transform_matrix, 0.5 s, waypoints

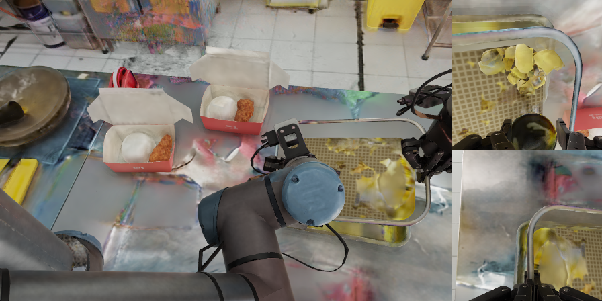R 429 -241 197, -4 3 -100, -1 100 3, 4. L 447 -16 142, 61 5 -79, 3 100 8, 56. Camera 71 5 769, 52 19 -83, 20 -97 -9
right matrix: -0.999 -0.008 -0.038 0.429 -0.009 1.000 0.028 -0.241 0.038 0.028 -0.999 0.197; gripper: 0.004
left matrix: -0.790 0.034 0.613 0.447 0.079 0.996 0.045 -0.016 -0.609 0.084 -0.789 0.142; gripper: 0.056

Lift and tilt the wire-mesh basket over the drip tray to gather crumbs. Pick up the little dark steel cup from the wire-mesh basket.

right matrix: -0.990 0.001 -0.141 0.433 -0.019 0.990 0.142 -0.247 0.139 0.143 -0.980 0.176; gripper: 0.000
left matrix: -0.845 0.048 0.532 0.424 0.139 0.982 0.131 -0.018 -0.516 0.185 -0.836 0.119; gripper: 0.017
